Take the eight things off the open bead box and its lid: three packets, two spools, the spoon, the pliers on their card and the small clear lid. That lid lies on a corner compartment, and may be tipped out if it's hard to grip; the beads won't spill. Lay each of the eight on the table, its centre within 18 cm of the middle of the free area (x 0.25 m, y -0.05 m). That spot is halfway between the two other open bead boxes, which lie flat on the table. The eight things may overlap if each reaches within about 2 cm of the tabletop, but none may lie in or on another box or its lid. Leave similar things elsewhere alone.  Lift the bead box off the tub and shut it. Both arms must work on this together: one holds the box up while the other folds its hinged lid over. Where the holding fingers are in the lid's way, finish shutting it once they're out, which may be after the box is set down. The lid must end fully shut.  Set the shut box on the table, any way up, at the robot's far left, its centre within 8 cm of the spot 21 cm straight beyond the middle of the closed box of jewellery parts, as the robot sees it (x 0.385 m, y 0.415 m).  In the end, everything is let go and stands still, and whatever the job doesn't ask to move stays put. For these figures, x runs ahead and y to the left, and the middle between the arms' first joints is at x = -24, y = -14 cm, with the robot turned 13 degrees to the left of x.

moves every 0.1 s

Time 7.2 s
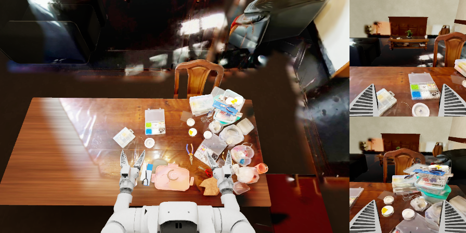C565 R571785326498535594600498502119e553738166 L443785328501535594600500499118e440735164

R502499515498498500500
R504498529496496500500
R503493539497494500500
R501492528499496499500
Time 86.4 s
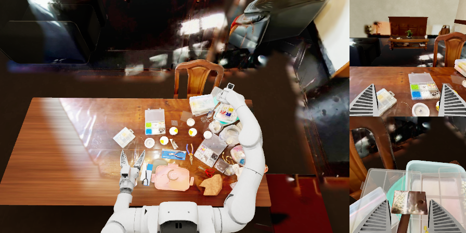C565 R596806431520587546590503456075e593713313 L443785328501535594600500499118e440735164

R502500500
R501500500500500500495
R501500500500500500495
R502500501500500500491
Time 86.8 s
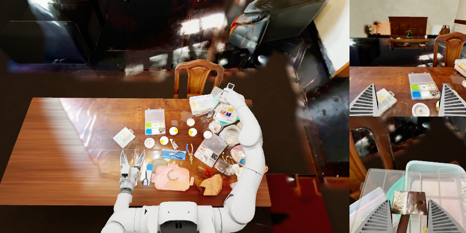C565 R597806431520586546590503456068e593713313 L443785328501535594600500499118e440735164

R501500500500500500491
R500500499499500500491
R500500500500500500491
R499500500500500500495
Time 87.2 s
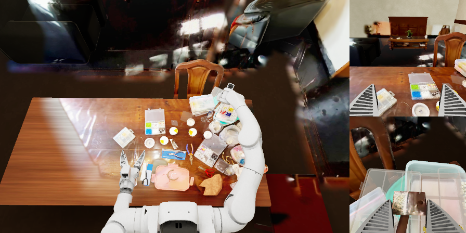C565 R597806431520587546590502456065e593713313 L443785328501535594600500499118e440735164

R500500500500500500495
R500492500500500500495
R500485500500500500506
R500475501
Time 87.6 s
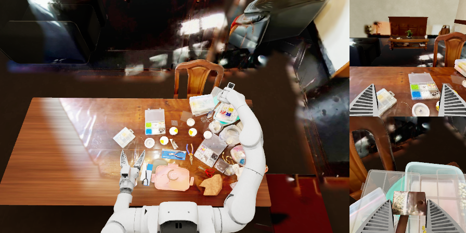C565 R597803430521587546590502456065e594711313 L443785328501535594600500499118e440735164

R500470502
R494464494e513482495
R487461485e522477490
R494474490
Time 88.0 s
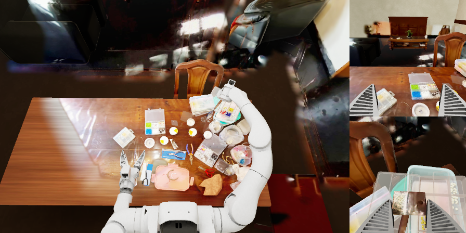C565 R594791427520587545590502456065e599705311 L443785328501535594600500499118e440735164

R499488499
R501496502
R500497502
R500497501
R499498501
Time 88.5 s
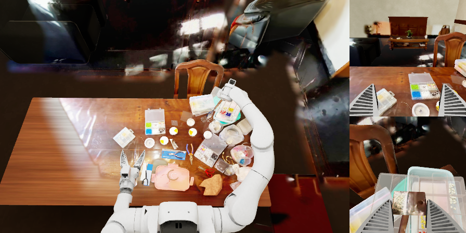C565 R594790427520587546590502456065e601703310 L443785328501535594600500499118e440735164

R499498501
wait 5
R487503494501498500500
R474506487502497499500
R470508483502496499500
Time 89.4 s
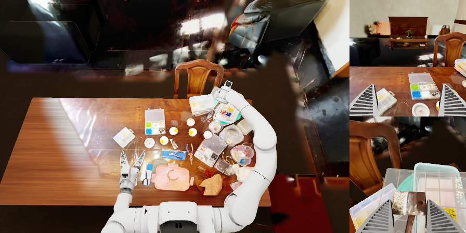C565 R588790425519586548591503458065e603703309 L443785328501535594600500499118e440735164

R484506489501497499500
R485507488501497499500
R477508485502496498500
R471510482502495498500e505491496
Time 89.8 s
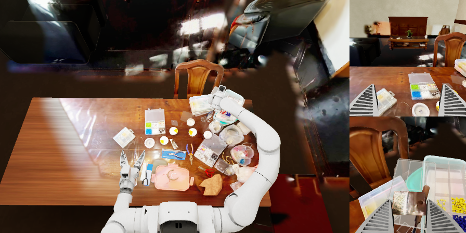C565 R577793419518584551593503463065e606702306 L443785328501535594600500499118e440735164

R483507489501497499500e502488498
R478503492502497500500
R472505488503496499500
R469511482502494499500
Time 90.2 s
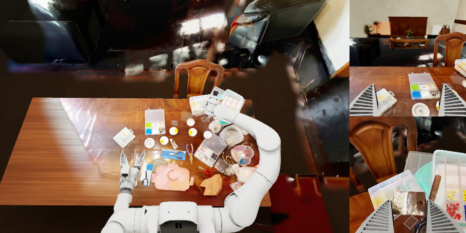C565 R567795414516582555595504468065e606699306 L443785328501535594600500499118e440735164

R482508488501496499500
R484511488501497499500e496491503
R477515486502496499500e492492505
R465511487503494499500
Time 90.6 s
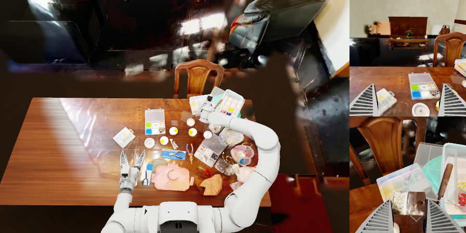C565 R558798410514581558596504472065e605698307 L443785328501535594600500499118e440735164

R478508492502496499500
R482515491501497499500
R477521489501496499500e487501509
R471526486501495498500e483502511
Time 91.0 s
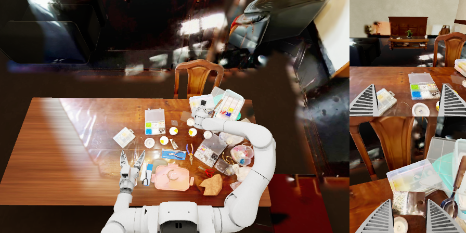C565 R550803407512579560597503476065e602698309 L443785328501535594600500499118e440735164

R479514492501496499500
R481518493501496499500
R478525493502495499500
R472531490502494499500e479510510
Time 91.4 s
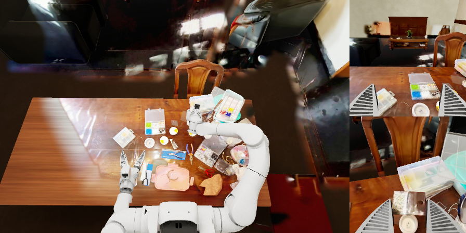C565 R540810405509576564598503482064e595701313 L443785328501535594600500499118e440735164

R483522492500497499500e483501508
R481518495501497499500
R477523496502495499500
R473531492502494499500
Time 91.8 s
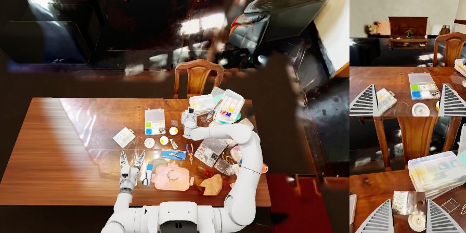C565 R531817404507574566599502487064e588705316 L443785328501535594600500499118e440735164

R484522493501497499500
R484522493500497499500
R479525494502496499500e479513505
R473530492502494499500e475517505
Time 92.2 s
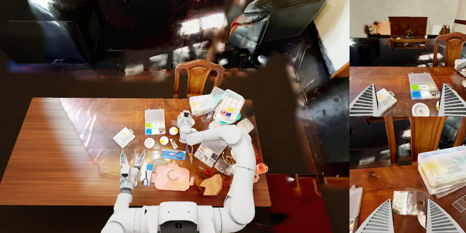C565 R523825403504573569600502492064e582711317 L443785328501535594600500499118e440735164

R481520493501496499500
R483520494501496499500
R479525494502496499500
R474530492502495499500
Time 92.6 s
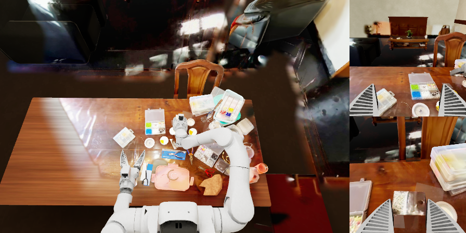C565 R514832402501570571600501497064e575717318 L443785328501535594600500499118e440735164

R483521493500496499500
R486524493500497499500
R484531494501496499500
R481536492501495499500
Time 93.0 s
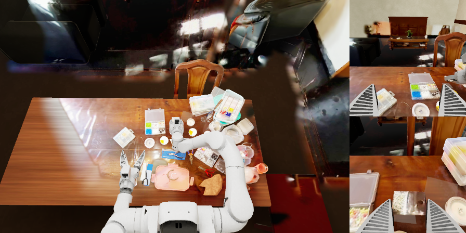C565 R508841401499569572600500501064e569725317 L443785328501535594600500499118e440735164

R489528493
R496520494
R500515495
R500512496
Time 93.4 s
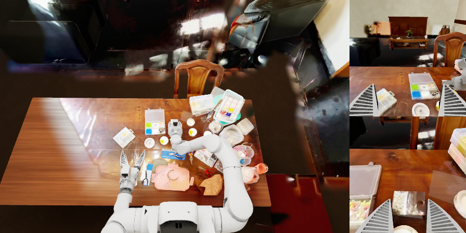C565 R506847400498569573600500502064e566731315 L443785328501535594600500499118e440735164

R500508497499499500514
R500506497499499500510
R501499497500499499506e498494502
R501493496e499488504
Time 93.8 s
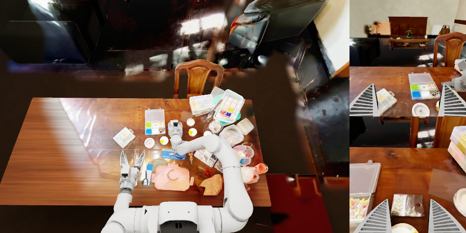C565 R506847400498569572600500503074e566730315 L443785328501535594600500499118e440735164

R498478498
R500470500
R502479502
R501492502
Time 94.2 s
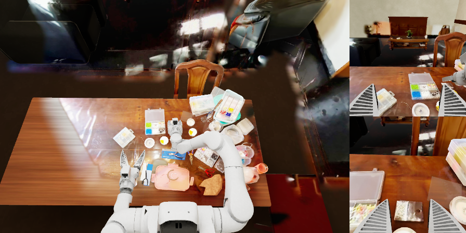C565 R506839400498569573600500503074e568723318 L443785328501535594600500499118e440735164

hold
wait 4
R518489503499505501495
R536477508498509501495
R544468514499511500491
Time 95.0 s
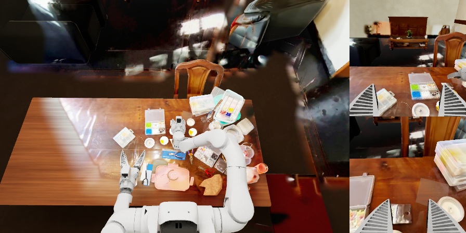C565 R515834401503570571600500495067e572718318 L443785328501535594600500499118e440735164

R545468514499511500491
R544469513499511501491
R544469513499511501491
R544469512499510500491
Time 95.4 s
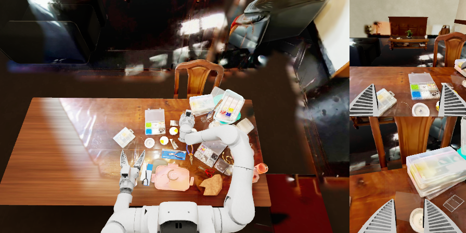C565 R533822406514572568598501479052e581708318 L443785328501535594600500499118e440735164

R544468512499510500491
R544468512499511500491
R543468513499511501491
R543469512499510501491
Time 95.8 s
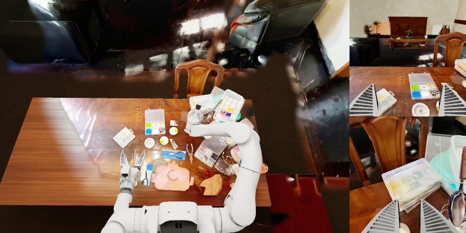C565 R551810410524573564593501464036e588700316 L443785328501535594600500499118e440735164

R544469512499510500493
R544469513499511500500
R544468514499511501500
R544468513499511501500
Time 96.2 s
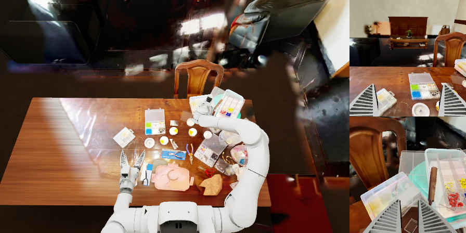C565 R568799414533575558587500450032e594694313 L443785328501535594600500499118e440735164

R544468513499511500500
R544468513499511500500
R544468512499510500500
R526480508500506500500e507500496
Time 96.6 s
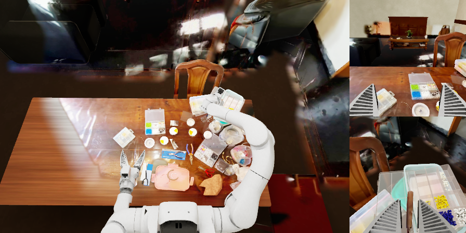C565 R585787418541576551579500438032e597690311 L443785328501535594600500499118e440735164

R508492504e504504498
R502503499
R501503499
R500502500
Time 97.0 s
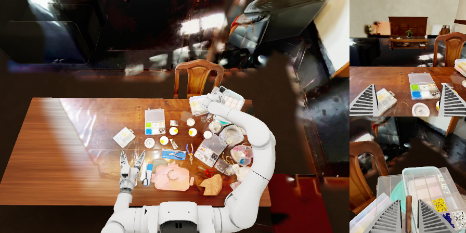C565 R586786419541576551578500437032e598691310 L443785328501535594600500499118e440735164

hold
hold
hold
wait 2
R502509503
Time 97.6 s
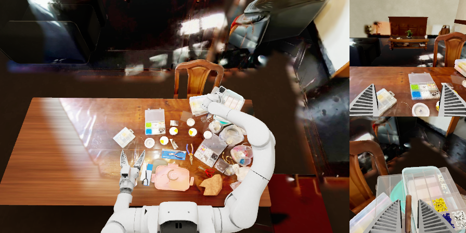C565 R586787419541575551578500437032e598692311 L443785328501535594600500499118e440735164

R504518505
R504523506
R505524506
R505525505
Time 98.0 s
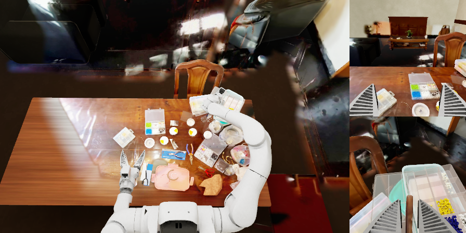C565 R588794422541575551578500437032e596697312 L443785328501535594600500499118e440735164

R505526505
R505521503
R503515501e501515500
R502510500e502512499
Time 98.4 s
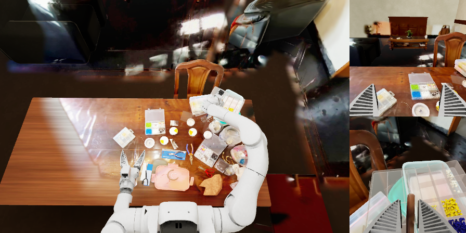C565 R589801423541575552578500438032e595702313 L443785328501535594600500499118e440735164

R503509498
R503507499
R501505501
R500504502
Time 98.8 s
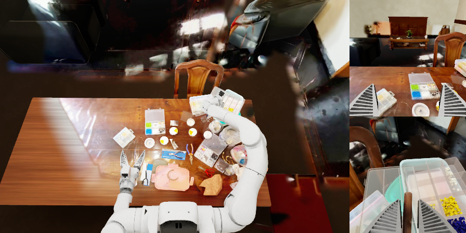C565 R590803423541576551578499437032e595704313 L443785328501535594600500499118e440735164

R499504502
R499503501
R498502501
R499501501
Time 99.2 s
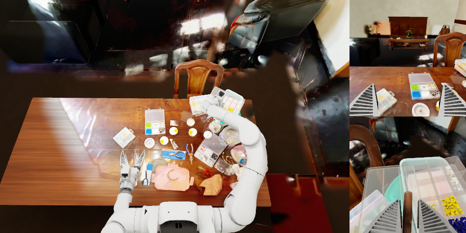C565 R590804423541576551578499437032e595705313 L443785328501535594600500499118e440735164

hold
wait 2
R499500501500500501495
R499500501500500501495
R500500500500500500491
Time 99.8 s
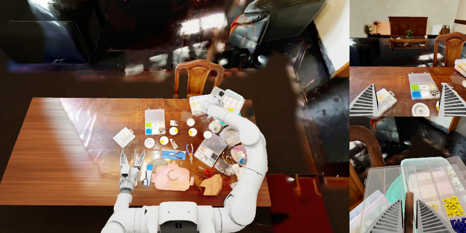C565 R590804424541576551578500438025e595705313 L443785328501535594600500499118e440735164

R500500499500500500491
R500500499500500500491
R501500500500501500491
R501500500500501500493
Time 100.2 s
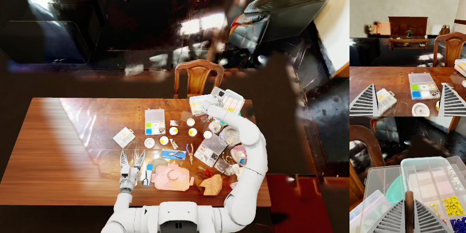C565 R590805423541576551578500438014e595705313 L443785328501535594600500499118e440735164

R500500500500500500495
R500500500500500500495
R500500500500500500495
R499486498500500500505
R497472496
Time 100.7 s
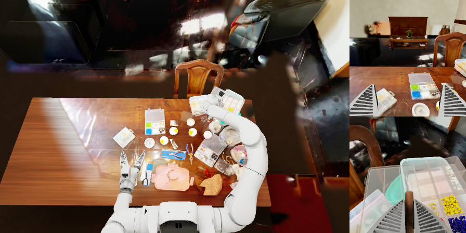C565 R589802422541576551578500437014e596703312 L443785328501535594600500499118e440735164

R490460489
R483457482
R488471489
R496487499
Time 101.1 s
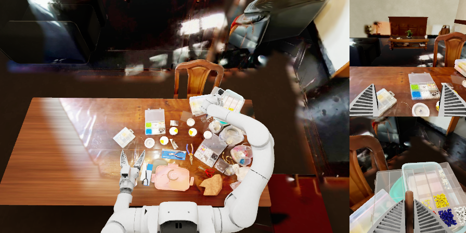C565 R585790417541576551578500438014e599695311 L443785328501535594600500499118e440735164

R500497501
R500498500
R500498500
R500498501
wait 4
R487506495499497501500
R474513490498494501500
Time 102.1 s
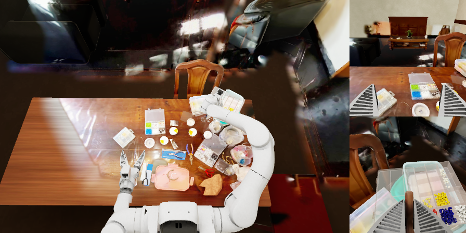C565 R582791416539576551579500439014e598695311 L443785328501535594600500499118e440735164

R468516489498493501500
R468517490499493501500
R467518489499492501500
R467518488498492501500
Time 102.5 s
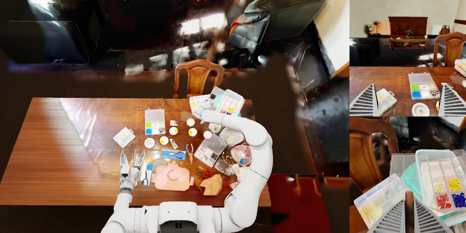C565 R570797412533578553585500447014e597696312 L443785328501535594600500499118e440735164

R468520489498492501500
R468522489498492502500
R469523488498493502500e491504505
R471524489498493501500e490505505
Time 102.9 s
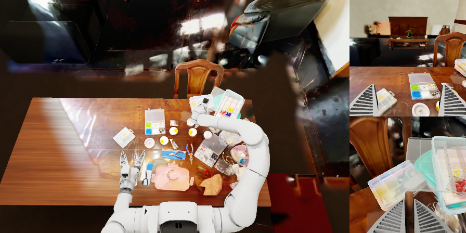C565 R557804408526580554590501456014e594698313 L443785328501535594600500499118e440735164

R473526488498492500500
R474528488497492501500
R476530488497492501500
R477531489498492501500
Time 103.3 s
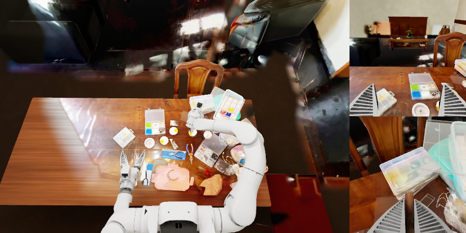C565 R547813404519582554594501466014e591701315 L443785328501535594600500499118e440735164

R478532489498493501500
R479533489497493500500
R479533489497492500500
R479534489497492501500
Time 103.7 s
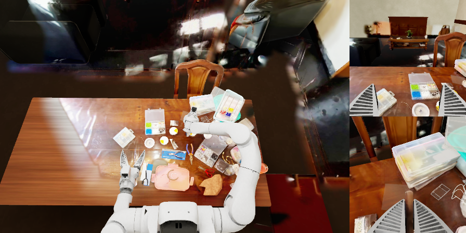C565 R537824401512584553597502475014e587707316 L443785328501535594600500499118e440735164

R479534488498493501500
R479534488498493500500
R479533488497493500500
R482535489497493501500
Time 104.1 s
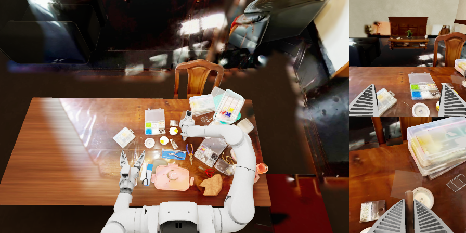C565 R528836398506585552599503484014e583714317 L443785328501535594600500499118e440735164

R485538490498494501500
R488537490498495500500
R493528492498496500500
R498520495e498517496
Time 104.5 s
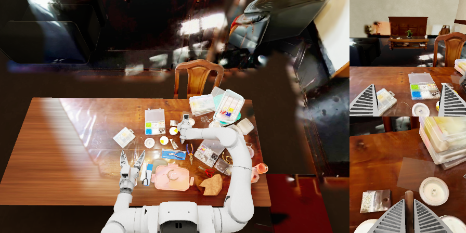C565 R524846397502586551599503489013e580721316 L443785328501535594600500499118e440735164

R501515497e499514497
R501513496
R501507496500500499514
R500504497500500499513
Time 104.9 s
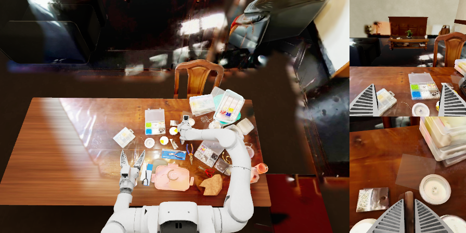C565 R524849396503586551599503489020e580724316 L443785328501535594600500499118e440735164

R500497498500500500508
R501492498
R501479500
R500468501
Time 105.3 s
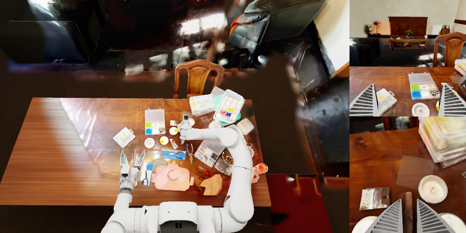C565 R524844395503586550599503489024e581721316 L443785328501535594600500499118e440735164

R500478502
R501492501
hold
hold
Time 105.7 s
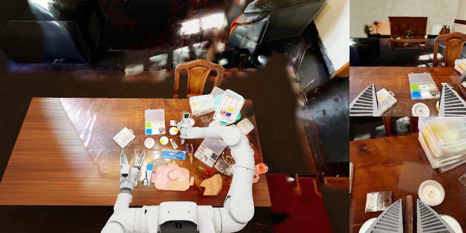C565 R524840396503586551599503489024e583716316 L443785328501535594600500499118e440735164

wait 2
R516487498498495499509
R531472497496490498509
R540463501496489498513
R540461503497489498510
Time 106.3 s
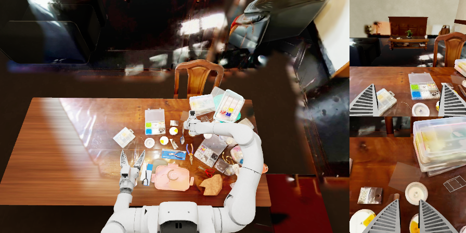C565 R536830394499589546600501502037e593706314 L443785328501535594600500499118e440735164

R541461502497489498513e535471483
R540462502496489499509e532475481
R540464504496490499510
R543464507496490498507
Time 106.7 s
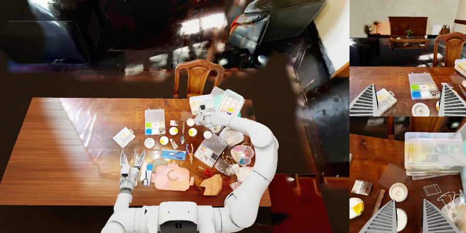C565 R551816394493592540598499518050e603695308 L443785328501535594600500499118e440735164

R543465510496490498506
R544467513496490498500
R544469515496489498500e503493496
R544470516496490498500e498498501
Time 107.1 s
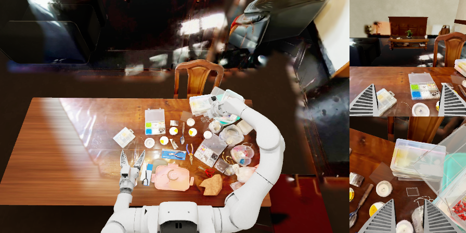C565 R568803400490594533594498534054e605689306 L443785328501535594600500499118e440735164

R542472515496491499500
R541473515496490498500
R542473516495490498500
R540472517495490498500
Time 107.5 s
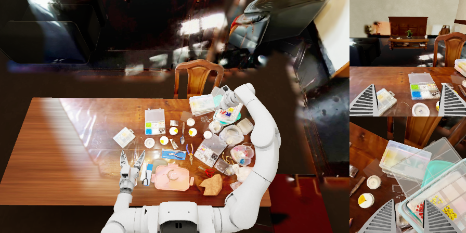C565 R585791406487596526588499548054e601689308 L443785328501535594600500499118e440735164

R524486509497494498500
R506497504
R501503499
R502503499
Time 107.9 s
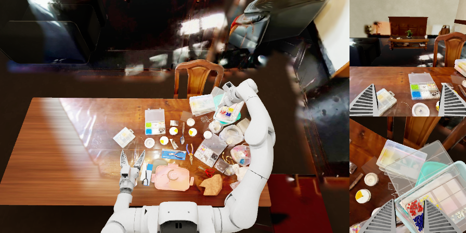C565 R588788408487596524586499551054e597690311 L443785328501535594600500499118e440735164

R502503499
R502503498
R501502499
R501502499
